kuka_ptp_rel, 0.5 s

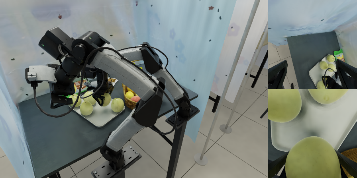R joints 43 130 115 -74 -1 16, 326 76 89, 0 3 -100, 45 -89 -3, 76. L joints 36 58 92 -83 -1 -41, 167 354 360, 52 40 -76, 85 -32 42, 98. Camera -384 459 719, 62 -53 -58, -65 -76 -1

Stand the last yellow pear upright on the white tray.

R: PTP_REL {A1 -0.13, A2 0.06, A3 0.00, A4 -0.05, A5 -0.32, A6 0.06}
R: GRIP(65.3)
